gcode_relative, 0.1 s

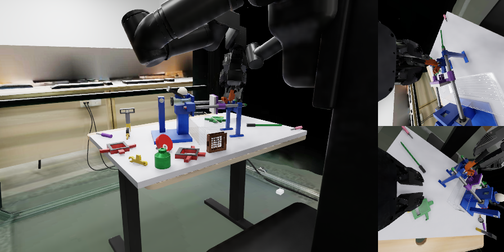R 468 -180 81, -33 50 -80, 93 34 -17, 23. L 337 -50 204, 55 -49 -68, 68 73 3, 30. Camera -407 690 313, 79 -55 -26, -57 -82 0

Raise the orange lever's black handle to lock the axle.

T1 G91 G1 X0.0 Y0.0 Z0.0 A0.0 B0.0 C0.0 S23.1
T2 G91 G1 X2.3 Y5.2 Z0.2 A-1.1 B0.9 C1.3 S30.0
